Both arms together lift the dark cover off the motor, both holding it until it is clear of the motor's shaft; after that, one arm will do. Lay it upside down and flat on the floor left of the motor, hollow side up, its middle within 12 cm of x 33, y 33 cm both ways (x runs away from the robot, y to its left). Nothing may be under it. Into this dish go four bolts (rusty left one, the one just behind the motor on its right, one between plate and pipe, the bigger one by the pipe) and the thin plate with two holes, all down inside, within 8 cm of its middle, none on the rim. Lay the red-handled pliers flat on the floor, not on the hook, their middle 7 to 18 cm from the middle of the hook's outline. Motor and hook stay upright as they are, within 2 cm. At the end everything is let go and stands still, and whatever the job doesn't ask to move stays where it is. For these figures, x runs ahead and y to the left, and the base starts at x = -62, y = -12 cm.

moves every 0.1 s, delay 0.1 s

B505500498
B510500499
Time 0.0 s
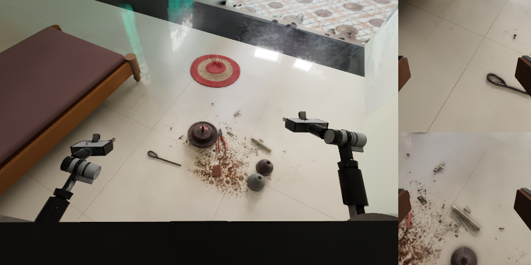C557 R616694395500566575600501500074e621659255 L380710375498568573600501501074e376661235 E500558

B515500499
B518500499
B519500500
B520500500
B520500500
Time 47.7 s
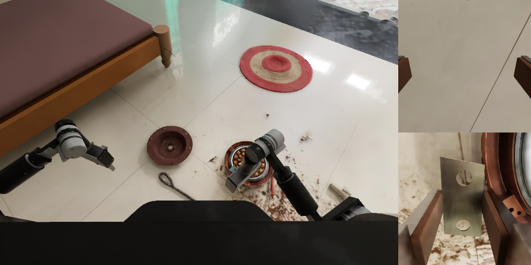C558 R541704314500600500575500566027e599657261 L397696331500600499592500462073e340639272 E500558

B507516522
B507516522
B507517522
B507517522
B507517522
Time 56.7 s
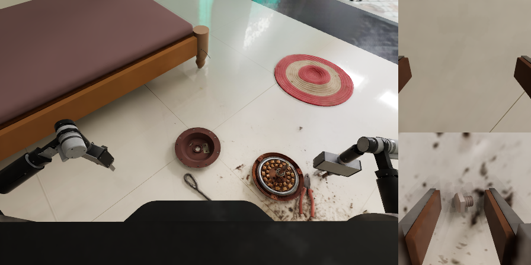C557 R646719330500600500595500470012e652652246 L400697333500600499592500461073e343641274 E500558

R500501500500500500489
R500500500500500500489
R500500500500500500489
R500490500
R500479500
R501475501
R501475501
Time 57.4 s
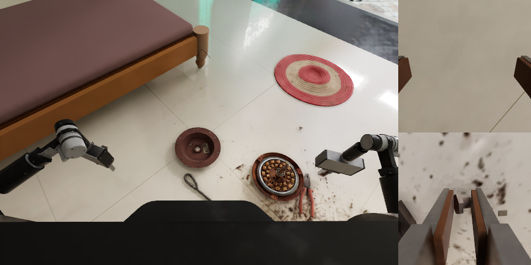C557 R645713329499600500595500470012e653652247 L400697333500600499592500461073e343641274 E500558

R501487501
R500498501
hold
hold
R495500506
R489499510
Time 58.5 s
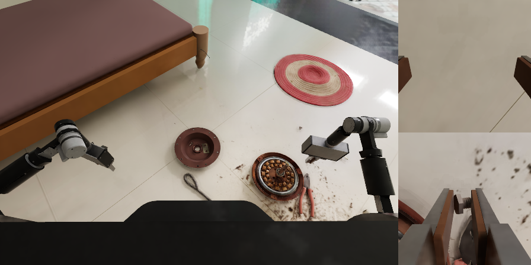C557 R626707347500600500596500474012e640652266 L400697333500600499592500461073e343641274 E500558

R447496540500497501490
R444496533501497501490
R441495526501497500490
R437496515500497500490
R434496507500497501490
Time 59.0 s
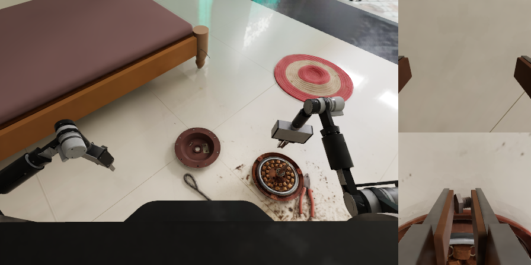C557 R594705363500600501598500479012e620649283 L400697333500600499592500461073e343641274 E500558

R433496500501496501490
R434497495501497501490
R433497493501497501490
R434496492501497501490
R434496492501497501490
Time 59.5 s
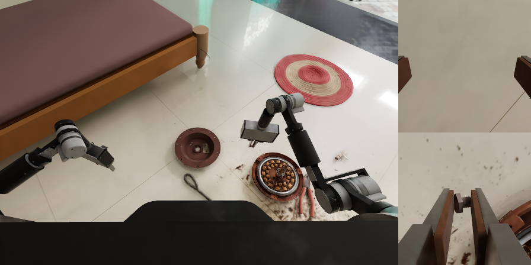C557 R559703360498600502599502484012e598646287 L400697333500600499592500461073e343641274 E500558

R434497492501497501490
R433496491501497501490
R434496491501497501490
R435497492502497502490
R436497492502497502490
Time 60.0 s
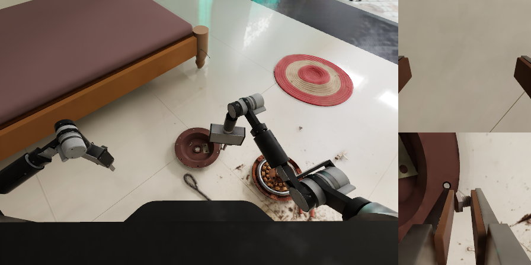C557 R523701356496600505599505490011e578640287 L400697333500600499592500461073e343641274 E500558

R446505493501497501490
R454512495501497501490
R472520497e490490507
R486527499e498494508
R496524502
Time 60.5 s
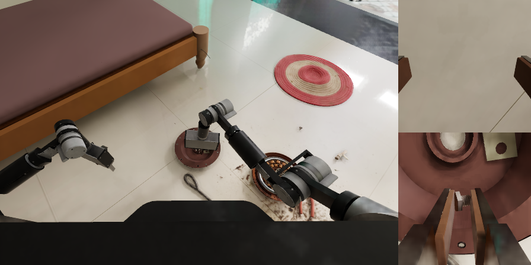C557 R503708354494600506600507493011e566633289 L400697333500600499592500461073e343641274 E500558

R498519501
R499512500
R500505499
R500502500501500500515
R500501500501500500515
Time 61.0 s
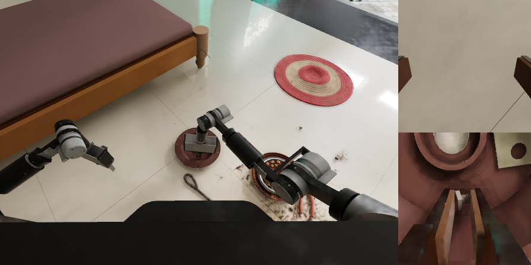C557 R502715355494600507600507493019e565632290 L400697333500600499592500461073e343641274 E500558

R500501500500500500506e505500506
Re505499506
R502500501
hold
hold
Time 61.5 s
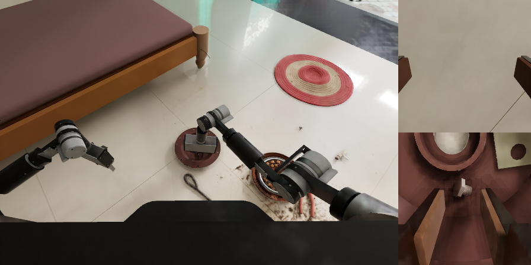C557 R502715355494600507600507493025e566632291 L400697333500600499592500461073e343641274 E500558

hold
hold
hold
hold
R500495500
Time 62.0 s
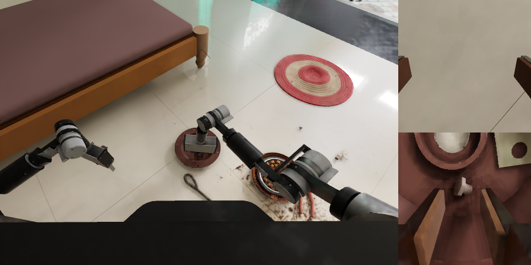C557 R502715354494600507600507493025e567632291 L400697333500600499592500461073e343641274 E500558

R501489500
R503480497
R506472495
R517474487499501500500
R527478480499503499500e530520494
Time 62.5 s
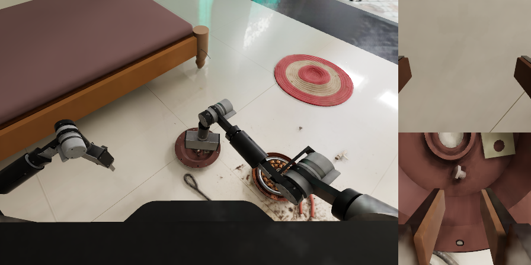C557 R506703351494600506600506493025e573637289 L400697333500600499592500461073e343641273 E500558

R540488471499504499500e540528487
R549498467499503499500
R552502463498504499500
R553503461498505499500
R553503461499504499500
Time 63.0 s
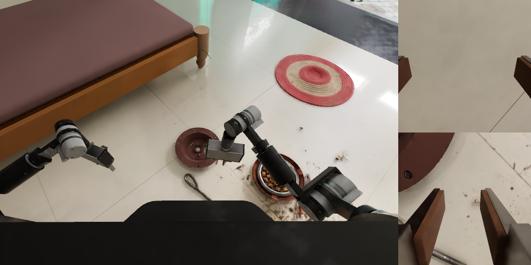C557 R531700333497600504599504484025e593650277 L400697333500600499592500461073e343641274 E500558

R553502461499504499500
R554503461498505499500
R554503461498505499500
R554502461499504499500
R555503461499504499500
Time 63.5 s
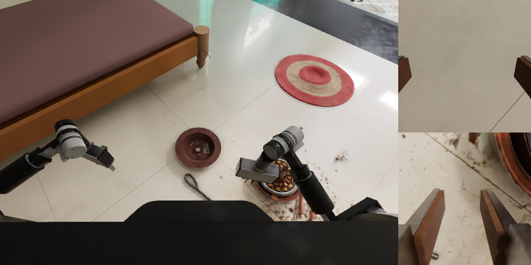C557 R561700312498600502597502476025e617659257 L400697333500600499592500461073e343641274 E500558

R556503465499504500500
R557502468499504500500
R561502476499505499500e542494460
R563502483499505499500e542490463
R565502490499504499500
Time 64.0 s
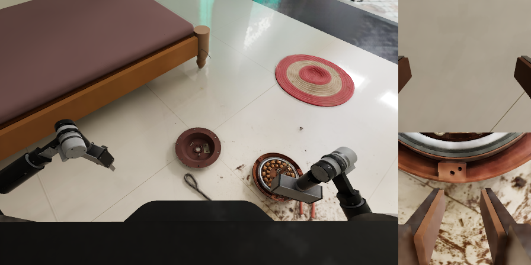C557 R593701297499600501595501468025e642657237 L401697333500600499592500461073e343641274 E500558

R566502495500504499500
R566501497500504499500
R567501497499504499500
R569501498499505500500
R567501498500505500500
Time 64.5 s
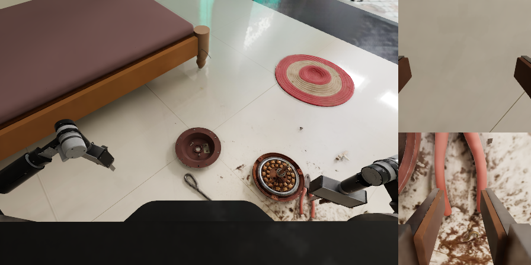C557 R629701296499600500592501460025e664646223 L401697333500600499592500461073e343641274 E500558

R568502498500504499500e529476478
R568501498499504499500e525477482
R560504497499504500500
R554507498500504500500
R539510498
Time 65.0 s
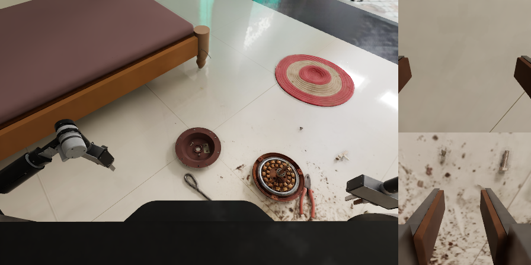C557 R663703296499600501588501453025e678634214 L401697333500600499592500461073e343641274 E500558

R525512498499502499500
R511510499
R502507499
R500504499
hold
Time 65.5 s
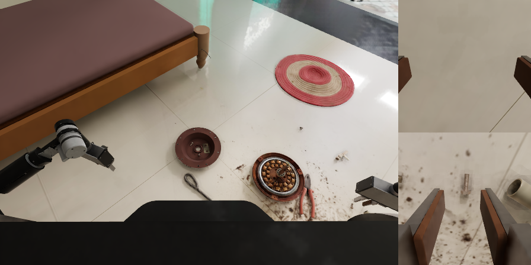C557 R670707296500600500587500451025e679632212 L400697333500600499592500461073e343641274 E500558

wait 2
R499506499
R499512498500501501500
R499519497500503501500
R499524496500504500500
R499520496500503500500
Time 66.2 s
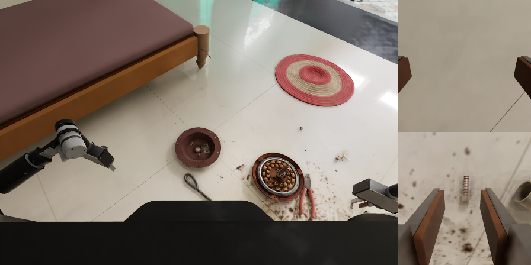C557 R669713295500600501586501449025e677634211 L400697333500600499592500461073e343641274 E500558

R499516497500502500500
R499510498
R499504499
R500502500500500500475
R500501500500500500475
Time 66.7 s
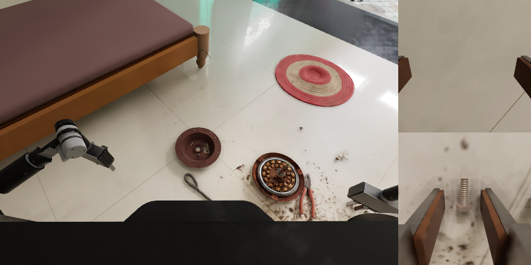C557 R669719294500600501585501447009e675635210 L400697333500600499592500461073e343641274 E500558

R500500500500500500491
R500500500500500500491
R500501500500500500491
R500490500
R500478500
R501475500
R501476500
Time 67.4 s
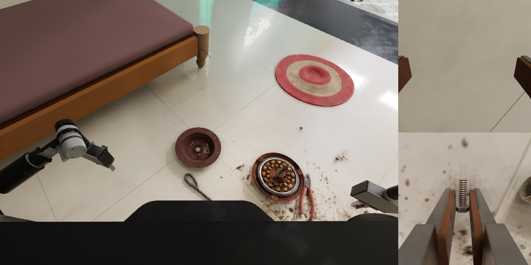C557 R669712294500600500585501447009e677634210 L400697333500600499592500461073e343641274 E500558

R501487501
R501497501
hold
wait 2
R492500500
R485500500
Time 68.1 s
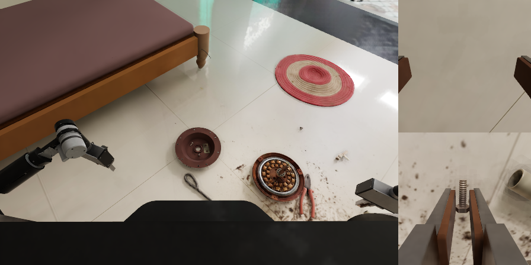C557 R668708294500600500585500447009e677633211 L400697333500600499592500461073e343641274 E500558

R468500499500497500491
R455499499500496500491
R444498500500496501491
R436497499500495501491
R434497499500495500491
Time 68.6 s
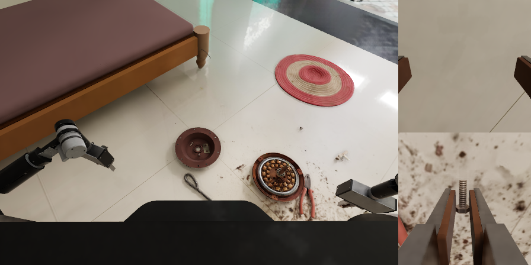C557 R642707293499600500588500452009e668641214 L401697333500600499592500461073e343641274 E500558

R434498500501495500491
R432498500501495501491
R433497499500495501491
R433497501501495501491
R433497502501495501491e452521517
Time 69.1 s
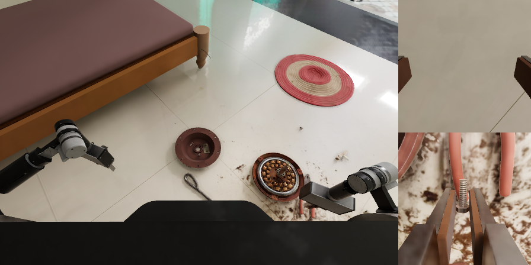C557 R606705292499600500592501461009e649653224 L401697333500600499592500461073e343641274 E500558

R434497505501495501491e449519520
R435497510501495501491
R437497518501495501491
R439497526501496501491
R441497532501495501491
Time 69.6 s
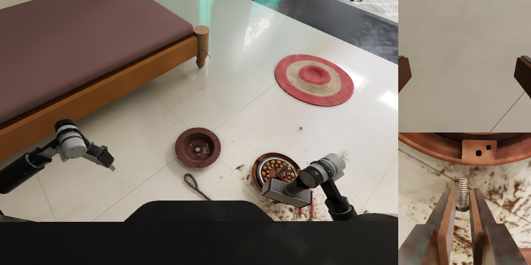C557 R572704299498600501595502469009e623660239 L401697333500600499592500461073e343641274 E500558

R444496536502495502491
R444496538502495502491
R446497539502495501491
R446496539502495501491
R446496538502495502491
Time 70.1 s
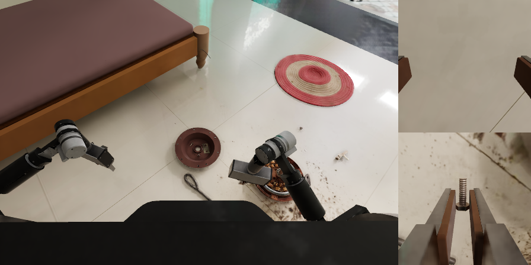C557 R542703320496600505597505478009e600657260 L401697333500600499592500461073e343641274 E500558

R446496539502495502491e458483532
R447496538503495501491
R446496538503495502491
R446496538503495502491
R448497536503495502491
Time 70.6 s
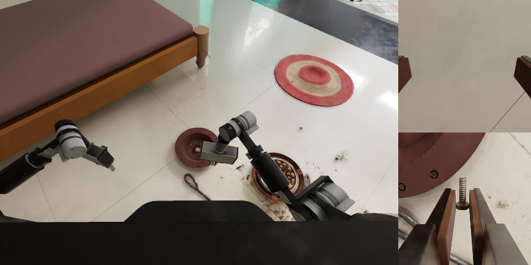C557 R512701342491599509599510487009e579646278 L400697333500600499592500461073e343641274 E500558

R450499535503495502491e471467535
R460508529503496501491e478470530
R470516524502498501491
R482522514
R491526507
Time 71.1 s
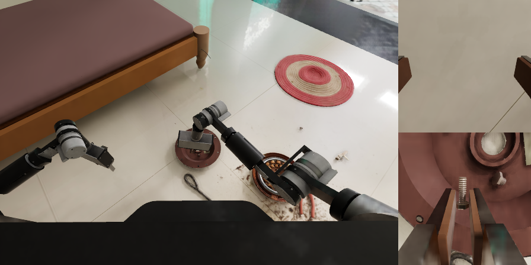C557 R493706355488598513599513493009e566633290 L400698333500600499592500461073e343641274 E500558

R495522504
R498515502
R500508500
R500503499
R499502500500499500515
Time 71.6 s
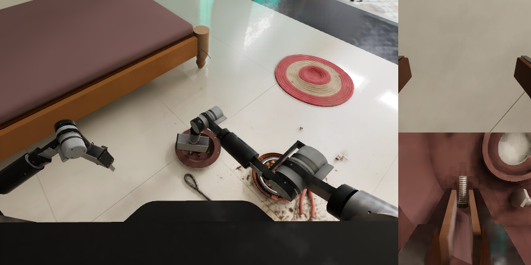C557 R491715357488598513599513493008e563629292 L400698333500600499592500461073e343641274 E500558

R500501500500499500515e503500504
R500500500500500500505e504500503
hold
hold
hold
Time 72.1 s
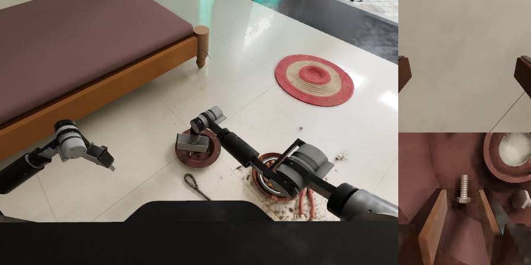C557 R491715357488598513599513493022e563629293 L400698333500600499592500461073e343641274 E500558

hold
hold
hold
hold
R501495499
R502489499
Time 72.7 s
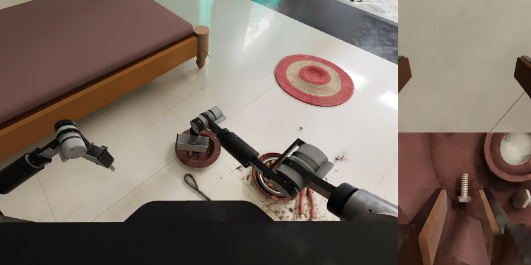C557 R491714357488598513599513494022e564630292 L400698333500600499592500461073e343641273 E500558

R505480496
R508472493500501500500
R519474487499506500500
R529478480498510500500
R541490473497514500500e537528487
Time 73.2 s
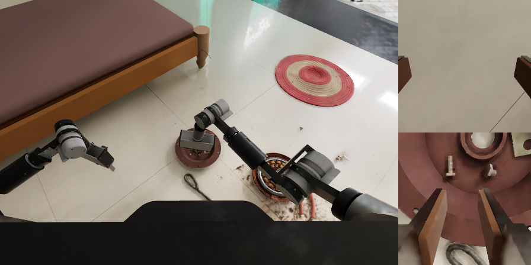C557 R498702352489599512598512487022e571636289 L400698333500600499592500461073e343641274 E500558

R549498467496518500500e543531482
R555501464496519499500
R555504464496519499500
R555503464497519500500
R556503463497519500500
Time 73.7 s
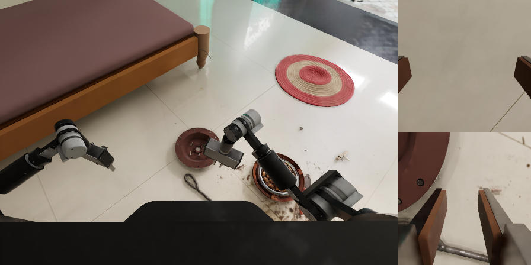C557 R529700332494599508586509450022e593652274 L400697333500600499592500461073e343641274 E500558

R555503464497519499500
R555503464497519499500
R554502464497519500500
R555502463497519500500
R556502463498520499500e526508449
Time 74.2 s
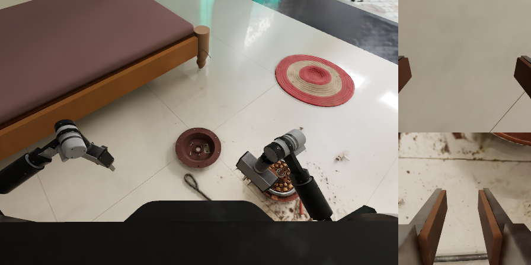C557 R559700312496600504561505421022e611660251 L400697333500600499592500461073e343641274 E500558

R556502465498520499500e524504448
R557502469498519500500
R560502472499519500500
R562502479499520499500
R564502483498520499500
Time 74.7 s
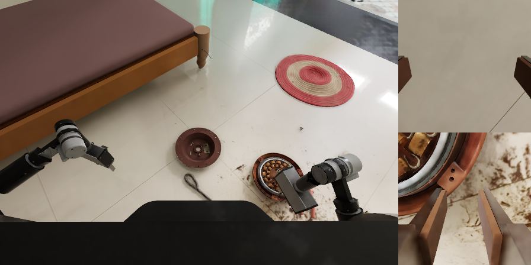C557 R592701297499600502527503404022e627660227 L401697333500600499592500461073e343641274 E500558

R565501486499519500500
R565501488499519499500
R565502488499520499500e517490474
R565501489499520500500e515490475
R564501487499519500500
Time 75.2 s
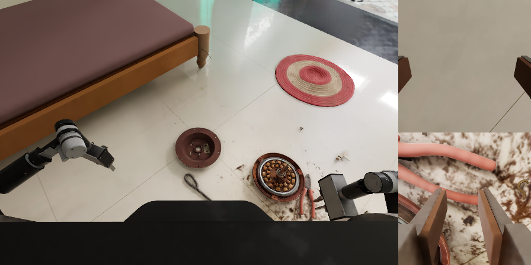C557 R628701291499600501489501401022e640654213 L401697333500600499592500461073e343641274 E500558

R565501488500519499500
R565501488499520500500
R564501488499520500500
R564501489500519499500
R566501489500520500500
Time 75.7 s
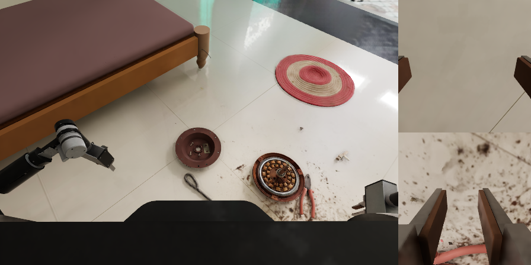C557 R660701286500600501457501410022e648649206 L400697333500600499592500461073e343641274 E500558

R563502489500519500500
R562502489500519500500
R550506491500515500500
R538510494500511500500e503501509
R523511496500507500500e499503508
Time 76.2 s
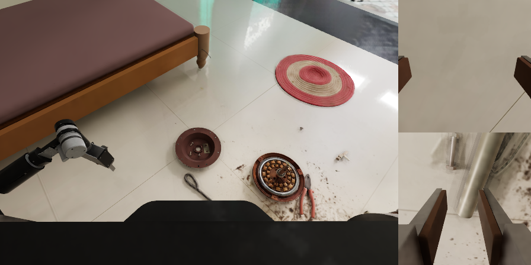C557 R691703280501600501430501429022e654646206 L400697333500600499592500461073e343641274 E500558

R509511499500503500500
R503507499
R500503500
hold
hold
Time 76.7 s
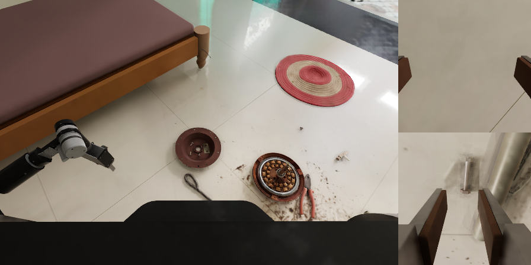C557 R696707280501600500426501433022e654647208 L400697333500600499592500461073e343641274 E500558

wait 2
R500506500500501500500
R501512499500502500500
R501518497500504500500
R501524497500505500500
R500521498500504501500
R499516498500503501500
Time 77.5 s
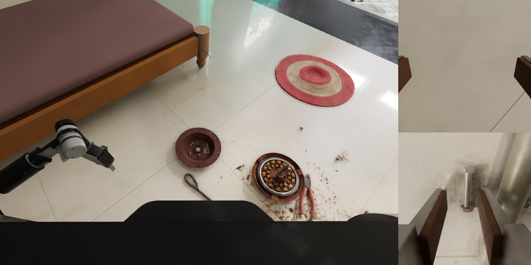C557 R697715279501600501422501437022e651648208 L400697333500600499592500461073e343641274 E500558

R500509499
R500504500
R500502500500500500478
R500501500500500500478
hold
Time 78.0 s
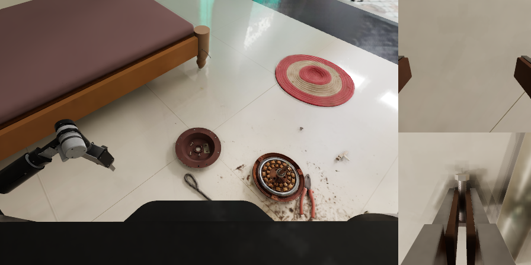C557 R697719278500600501421501439004e650649208 L400697333500600499592500461073e343641274 E500558

hold
hold
R500489500
R500478500
R501476500
R500476500
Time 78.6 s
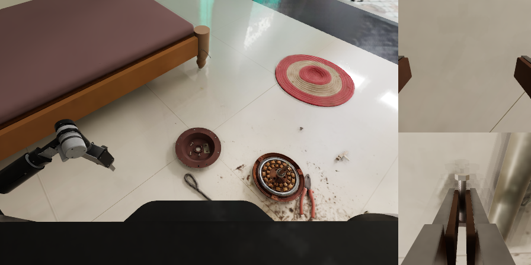C557 R696712278500600500421500438004e651648208 L400697333500600499592500461073e343641274 E500558

R500486500
R501497500
hold
hold
R493500501500498500496
R486500502500495500496
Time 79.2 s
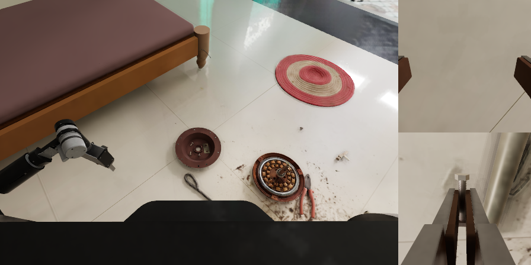C557 R695708279500600501422501438004e651648207 L400697333500600499592500461073e343641274 E500558

R469499504500490500496
R455498505500486500496
R445499507500482500496
R437498508500479500496
R435498508500479500496
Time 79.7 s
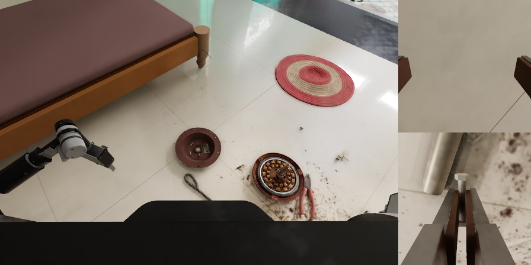C557 R674707282500600501440501420004e646649204 L400697333500600499592500461073e343641274 E500558

R435498508500479500496
R435497508500479500496e481509504
R434497509500479500496e480510508
R435497510500479500496
R436497509500479500496
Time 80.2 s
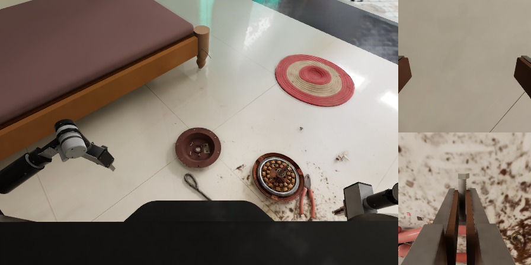C557 R637705286500600500477500403004e636653205 L400697333500600499592500461073e343641274 E500558

R435497509500479500496
R435497510500479500497
R435497511501479501496
R435497511501479501496
R436497513500479500496
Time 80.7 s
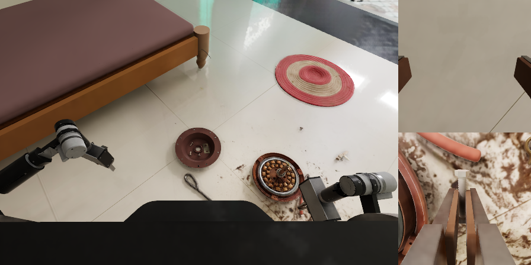C557 R598704291500600500521500402004e625659219 L401697333500600499592500461073e343641274 E500558

R436497516500479500496
R439497524500479501496
R442496531500479501496
R447496538501479500496e465500549
R450496542501479500496e466496550
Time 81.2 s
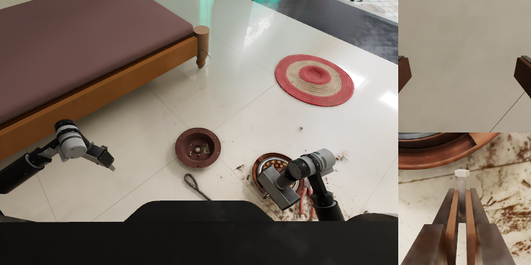C557 R566702305500600500559500419004e609661242 L400697333500600499592500461073e343641274 E500558

R451496545500480500496
R453496547500480500496
R453495547501479501496
R453495547501479500496
R454496547500479500496
